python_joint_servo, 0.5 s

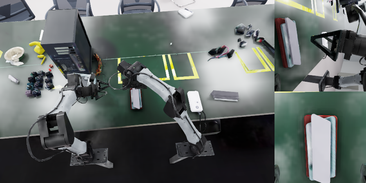R joints 45 137 140 -83 10 44, 374 19 142, 25 -1 -97, -1 -100 0, 97. L joints 6 90 59 -32 68 -19, 338 187 196, 26 -91 -33, -8 -36 93, 98. Camera -127 23 946, 50 -2 -86, -7 -100 -2
right.servo_j([0.784, 2.391, 2.438, -1.441, 0.180, 0.772])
right.gripper.move(0.097)
left.servo_j([0.103, 1.571, 1.033, -0.553, 1.193, -0.334])
left.gripper.move(0.098)

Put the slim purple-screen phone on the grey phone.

finish()
